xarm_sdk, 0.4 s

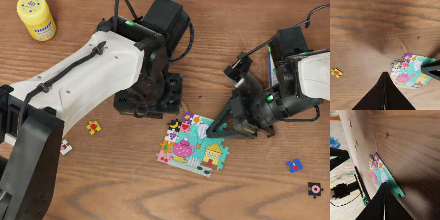R 329 -21 12, -20 80 -57, 11 -56 -82, 0. L 348 79 53, 7 -6 -100, -7 -100 5, 0. Camera 5 1 850, 39 7 -92, 6 -100 -5
right.set_servo_cartesian([329.4, -21.1, 11.8, -124.6, 1.4, 12.8])
right.set_gripper_position(0)
left.set_servo_cartesian([347.6, 78.5, 52.6, 176.8, -4.2, -4.0])
left.set_gripper_position(0)

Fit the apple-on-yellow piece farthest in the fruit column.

right.set_servo_cartesian([321.7, -34.2, -13.8, -130.5, 4.1, 12.0])
left.set_servo_cartesian([338.8, 184.4, 47.7, 177.7, -1.5, 32.9])
left.set_gripper_position(328)
